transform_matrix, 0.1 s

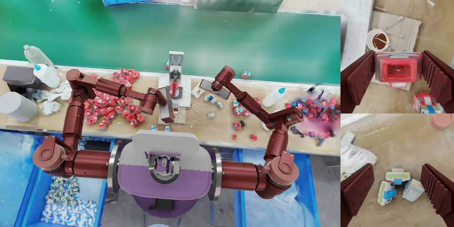R 484 -240 58, 34 -14 -93, -40 -92 0, 52. L 325 -5 99, 6 -27 -96, -98 -21 0, 47. Camera -41 -13 1148, 32 1 -95, 8 -100 1
right matrix: 0.853 -0.397 0.338 0.484 -0.370 -0.918 -0.142 -0.240 0.367 -0.004 -0.930 0.058; gripper: 0.052
left matrix: 0.198 -0.979 0.059 0.325 -0.940 -0.206 -0.271 -0.005 0.278 -0.002 -0.961 0.099; gripper: 0.047

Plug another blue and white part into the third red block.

right matrix: 0.854 -0.396 0.338 0.484 -0.369 -0.918 -0.142 -0.240 0.366 -0.004 -0.930 0.058
left matrix: 0.172 -0.983 0.057 0.266 -0.939 -0.181 -0.291 -0.058 0.297 -0.003 -0.955 0.052; gripper: 0.034
